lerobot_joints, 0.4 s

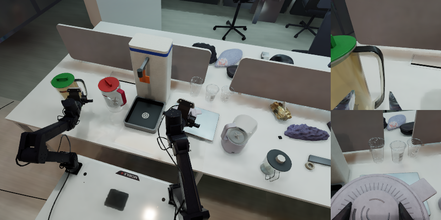R joints 26 57 74 -40 32 16, 308 -252 367, 93 -11 -36, -14 -99 -6, 50. L joints 10 68 30 34 -15 6, 377 414 225, 90 43 -10, 41 -90 -14, 36. Camera -210 -290 1056, 58 15 -80, 27 -96 1
{"right_j1.pos": 26.2, "right_j2.pos": 56.7, "right_j3.pos": 74.0, "right_j4.pos": -40.0, "right_j5.pos": 32.2, "right_j6.pos": 15.7, "right_grip.pos": 57, "left_j1.pos": 9.6, "left_j2.pos": 67.8, "left_j3.pos": 30.0, "left_j4.pos": 34.1, "left_j5.pos": -14.9, "left_j6.pos": 6.4, "left_grip.pos": 41}

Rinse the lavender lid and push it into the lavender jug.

{"right_j1.pos": 13.7, "right_j2.pos": 54.3, "right_j3.pos": 72.3, "right_j4.pos": -43.1, "right_j5.pos": 22.6, "right_j6.pos": 11.5, "right_grip.pos": 7, "left_j1.pos": 9.6, "left_j2.pos": 67.8, "left_j3.pos": 30.0, "left_j4.pos": 34.1, "left_j5.pos": -14.9, "left_j6.pos": 6.4, "left_grip.pos": 41}
